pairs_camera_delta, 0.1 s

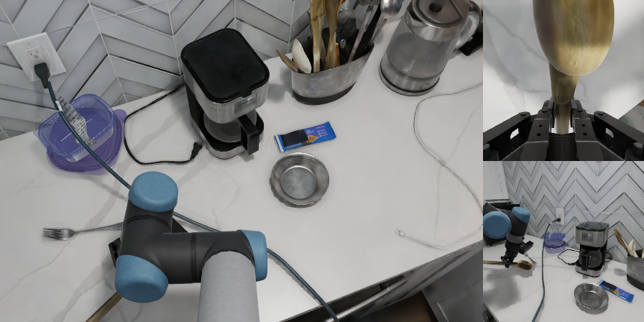R -222 244 952, -29 68 67, 72 62 -31, 16. Camera 1025, 0 -46 -89

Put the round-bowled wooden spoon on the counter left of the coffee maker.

position x=-2 y=+16 z=+21 rotation rx=-0.6 ry=+0.0 rz=+0.1 grip=-16
